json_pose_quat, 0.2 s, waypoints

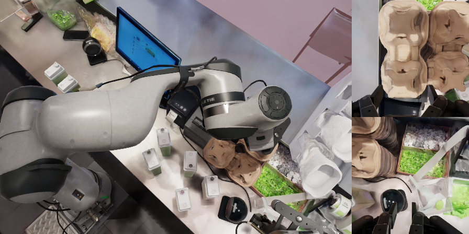R 332 -254 305, 37 5 -93, 15 -99 0, 28. L 505 -1 348, 20 10 -98, -97 -10 -21, 76. Camera 155 -29 1106, 28 26 -92, 67 -74 0
{"right": {"position": [0.332, -0.254, 0.305], "rotation": [0.013, -0.979, -0.073, -0.189], "gripper": 0.028}, "left": {"position": [0.505, -0.001, 0.348], "rotation": [0.104, -0.739, 0.664, -0.040], "gripper": 0.076}}

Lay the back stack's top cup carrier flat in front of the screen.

{"right": {"rotation": [0.014, -0.979, -0.073, -0.189]}, "left": {"position": [0.506, 0.000, 0.345], "rotation": [0.104, -0.739, 0.665, -0.039]}}
